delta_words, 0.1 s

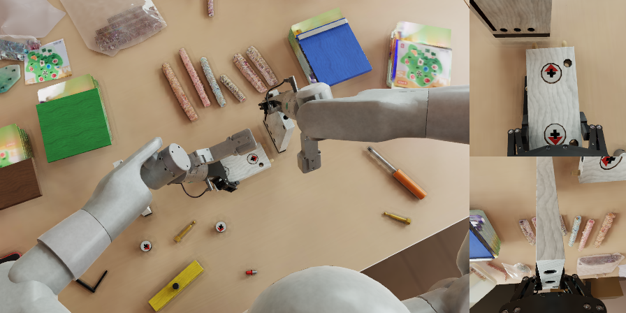R 88 947 412, -21 86 46, -92 -1 -40, 20. L -18 1067 279, 46 87 21, 42 -1 -91, 64. Camera 1126, 0 96 28, 100 0 0

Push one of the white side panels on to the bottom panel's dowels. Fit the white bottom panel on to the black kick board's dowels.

R left 25 down 8 near 4 cw 3 close 20 L left 42 up 3 away 38 tipaway 1 cw 3 close 40
